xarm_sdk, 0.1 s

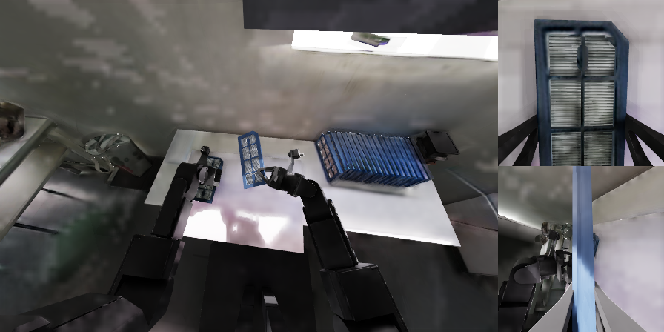R 458 7 144, 48 82 -32, 24 -47 -85, 17. L 483 224 36, 35 -3 -94, -14 -99 -1, 86. Base. Camera 218 26 634, 47 5 -88, 4 -100 -3
right.set_servo_cartesian([458.0, 7.4, 144.5, -110.4, -24.8, -21.8])
right.set_gripper_position(145)
left.set_servo_cartesian([482.5, 223.8, 35.7, -179.2, -20.4, -8.1])
left.set_gripper_position(733)
base.move(0.0, 0.0, 0.0)

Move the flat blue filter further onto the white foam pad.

right.set_servo_cartesian([458.0, 7.4, 144.5, -110.3, -24.8, -21.9])
right.set_gripper_position(0)
left.set_servo_cartesian([478.4, 222.0, 32.7, -179.5, -20.0, -8.0])
left.set_gripper_position(616)
